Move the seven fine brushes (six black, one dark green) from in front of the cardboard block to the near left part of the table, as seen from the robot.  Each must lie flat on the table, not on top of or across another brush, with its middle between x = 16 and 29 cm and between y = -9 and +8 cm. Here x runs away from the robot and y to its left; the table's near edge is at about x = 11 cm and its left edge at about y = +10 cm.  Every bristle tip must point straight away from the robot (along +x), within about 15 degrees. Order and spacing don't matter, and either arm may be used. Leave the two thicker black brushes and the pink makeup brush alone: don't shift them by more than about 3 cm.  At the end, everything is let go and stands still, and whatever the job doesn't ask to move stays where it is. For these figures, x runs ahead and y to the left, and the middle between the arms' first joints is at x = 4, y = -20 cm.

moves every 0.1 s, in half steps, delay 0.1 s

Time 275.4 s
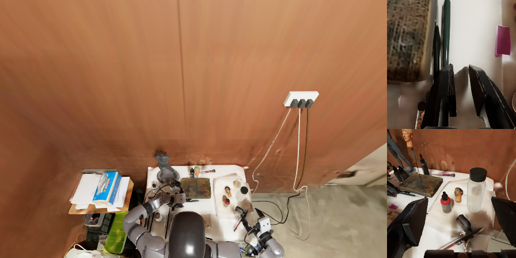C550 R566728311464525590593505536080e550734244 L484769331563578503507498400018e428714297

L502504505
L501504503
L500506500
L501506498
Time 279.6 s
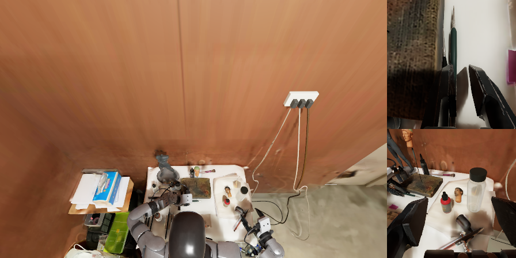C550 R566728311464525590593505536080e550734244 L493768334563577511502513401018e432715300

L503496503
L501496503
L501498503
L501496503
L501496503
L501496503
L500496504
L500498504
L500498504
L501498503
L501498503
L501498503
L501498503
L501498503
L501498503
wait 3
L500500504506500501500
L501500507511502500500
L502502505511502500500
L503506499509502499500
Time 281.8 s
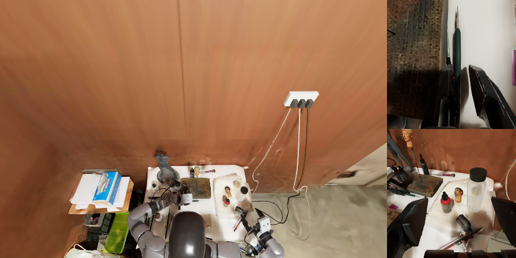C550 R566728311464525590593505536080e550734244 L493768335563576514502517401018e432715300

L500510496
L501510494
L501508494
L500510496
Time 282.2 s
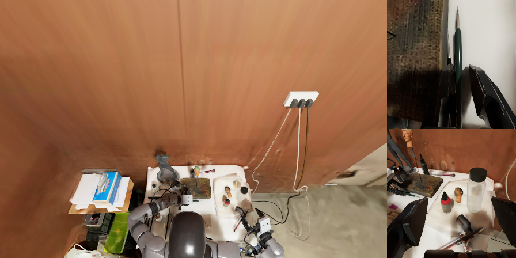C550 R566728311464525590593505536080e550734244 L494769335563576517501521402018e432715300

L499510493496500498500
L499510493494500499500
L497510492491500501500
L498510490485498500500
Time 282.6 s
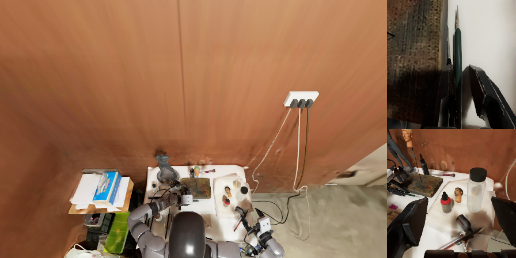C550 R566728311464525590593505536080e550734244 L494769335564575516501520402018e432716300

L498510488480498500500
L497510488478498501500
L497510486476498501500
L496510483474498500500
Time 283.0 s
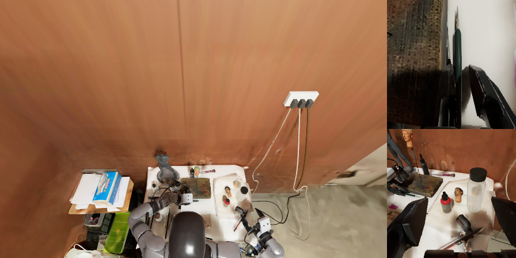C550 R566728311464525590593505536080e550734244 L494769335564576511501513401018e433715301

L496512483474498500500
L496514483478500501500
L495518487484498502500
L492518488488498503500
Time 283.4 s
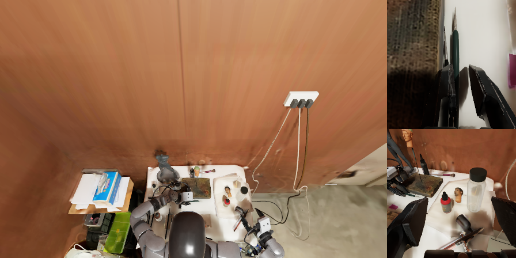C550 R566728311464525590593505536080e550734244 L494769335565576503501503400018e434715302

L493516491490498502500
L494510493493498501500
L494510493
L495510491
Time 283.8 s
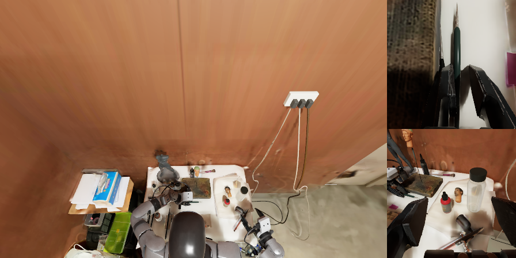C550 R566728311464525590593505536080e550734244 L494770334564577500500500400018e435716303

L495510491
L494510493
L495510491
L495510491
L494510493495498502482
L494510493495498502482
L493510495497498501493
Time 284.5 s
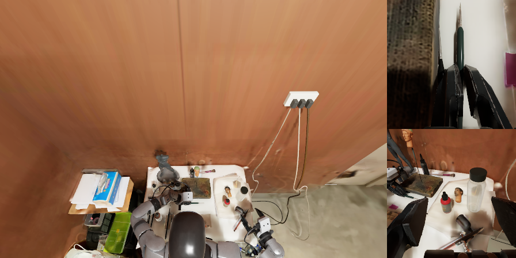C550 R566728311464525590593505536080e550734244 L494770334564577499500499400007e435716303

L495510496497498501494
L495510496497498501494
L493510495497498503494
L493500495
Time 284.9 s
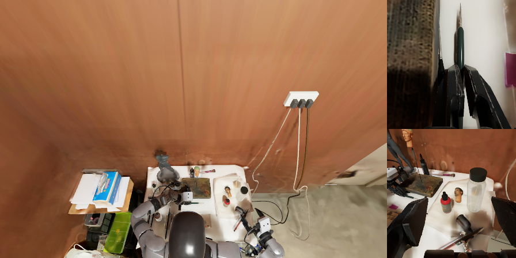C550 R566728311464525590593505536080e550734244 L494770334565576499500499400006e435716303

L494488493
L494476493
L501464494
L503472497
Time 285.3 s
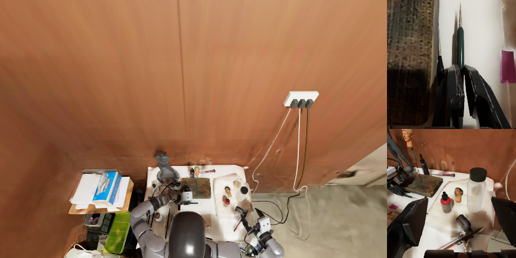C550 R566728311464525590593505536080e550734244 L493768333563578499500498400006e434714303

L503484499
L502492501
L502494501
L500494500
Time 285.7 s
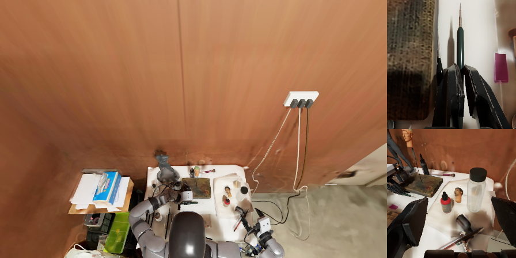C550 R566728311464525590593505536080e550734244 L493766333563578498500498400006e434713303

L502494501
L501494503
L501494503
L501494503
L501494503
L501494503
L501494503
L501494503
L501496503
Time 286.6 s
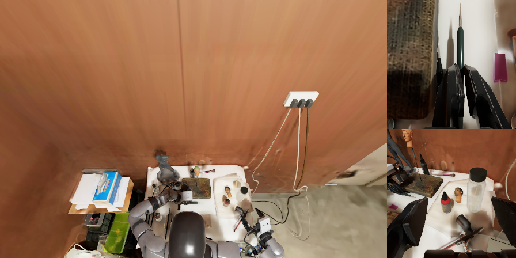C550 R566728311464525590593505536080e550734244 L493766333563578499501498400006e433713303

hold
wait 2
L490478498492486499494
L480458496486472498494
L472452488481462498494
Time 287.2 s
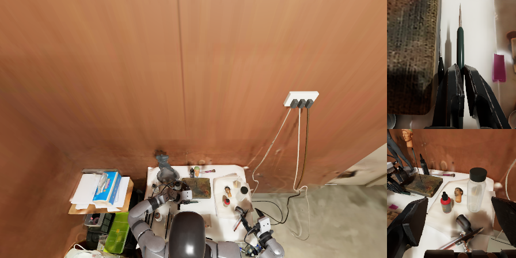C550 R566728311464525590593505536080e550734244 L492763333563577500506496400006e432711302

L473456482480460496494
L471464477482460497494
L469468471484458496494
L472478469486464496494
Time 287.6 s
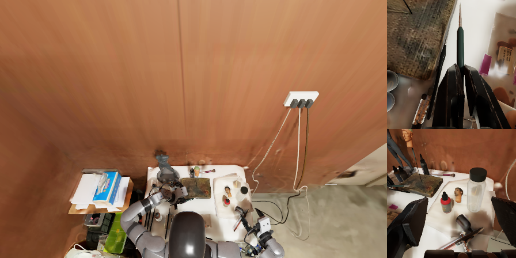C550 R566728311464525590593505536080e550734244 L486755332563577510530487406006e426706298

L475482472489470495494
L480484476491474496494
L484490480493480497494
L484492480493480497494
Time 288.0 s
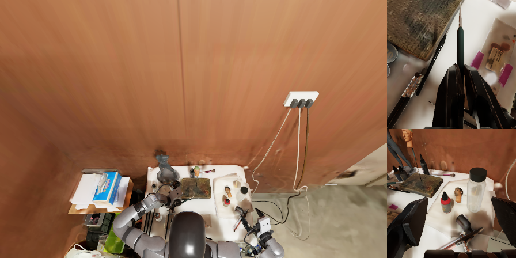C550 R566728311464525590593505536080e550734244 L481752329562576518547482414006e421703292

L480494481493478497494
L474490478492476494494
L480492481493480495494
L481494479493480495494
